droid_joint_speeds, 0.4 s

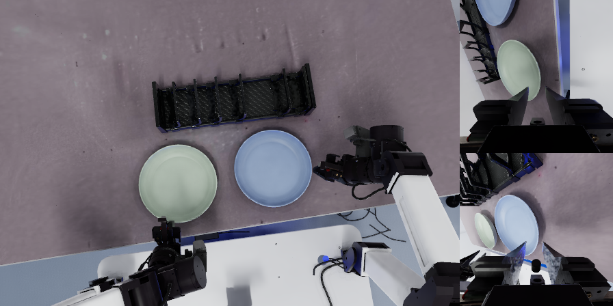R joints -10 76 42 -51 -33 6, 221 -239 68, 13 54 -83, -21 -81 -55, 33. L joints -79 64 32 -46 -33 23, 128 134 67, 54 -7 -84, -83 12 -55, 34. Camera 162 -7 929, 15 -2 -99, -12 -99 0

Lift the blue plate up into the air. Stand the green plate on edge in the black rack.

[0.25, 0.23, -0.28, 0.66, 0.03, 0.29, 0.81, 0.28, 0.35, -0.24, 0.71, 0.08, 0.31, 0.81]
